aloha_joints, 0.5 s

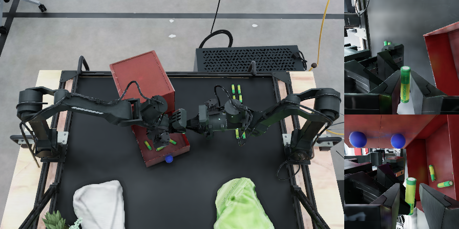R joints -16 100 26 59 -15 86, 72 -45 125, 1 97 -24, 1 -24 -97, 21. L joints 9 104 62 2 7 96, 53 -30 126, -1 -77 -63, 1 63 -77, 9. Camera -309 -5 1037, 42 1 -91, 1 -100 -1
[0.156, 1.812, 1.091, 0.030, 0.119, 1.680, 0.11, -0.271, 1.737, 0.456, 1.025, -0.263, 1.493, 0.26]

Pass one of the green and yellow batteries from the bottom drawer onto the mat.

[0.156, 1.811, 1.090, 0.030, 0.119, 1.684, 0.00, -0.263, 1.754, 0.463, 1.035, -0.250, 1.495, 0.00]
